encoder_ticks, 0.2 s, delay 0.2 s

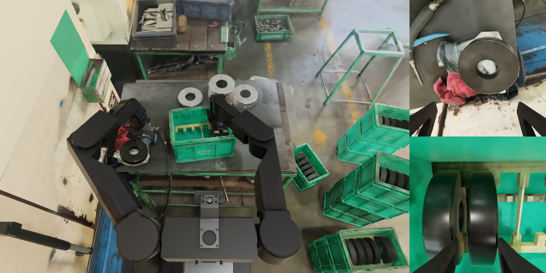R joints -83 1 99 -39 81 29 -86, 591 -42 177, -15 -2 -99, -15 99 1, 43. L joints 98 -38 -115 64 43 -76 -37, 508 340 211, 1 18 -98, -97 25 3, 84. Camera -116 11 1245, 51 1 -86, 1 -100 0
1105,2060,3174,1607,2967,2376,1075,43,3167,1610,736,2771,2542,1186,1627,84

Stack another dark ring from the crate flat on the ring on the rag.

1085,2048,3220,1622,2914,2372,1092,43,3167,1610,736,2771,2542,1186,1627,84
